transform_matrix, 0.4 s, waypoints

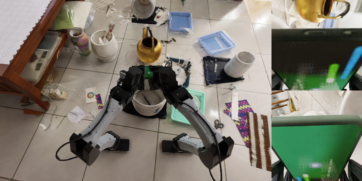R 329 -14 315, 78 42 -46, -50 -1 -86, 80. L 330 33 312, 82 -31 -47, 50 2 87, 80. Camera -129 41 971, 47 3 -88, 3 -100 -2
right matrix: 0.365 -0.504 0.783 0.329 -0.909 -0.010 0.417 -0.014 -0.202 -0.864 -0.461 0.315; gripper: 0.080
left matrix: 0.263 0.501 0.824 0.330 0.950 0.016 -0.313 0.033 -0.170 0.865 -0.472 0.312; gripper: 0.080

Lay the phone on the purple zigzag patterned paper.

right matrix: 0.339 -0.503 0.795 0.334 -0.923 -0.017 0.384 -0.021 -0.180 -0.864 -0.470 0.311; gripper: 0.039
left matrix: 0.292 0.502 0.814 0.328 0.941 0.003 -0.339 0.030 -0.173 0.865 -0.472 0.315; gripper: 0.098
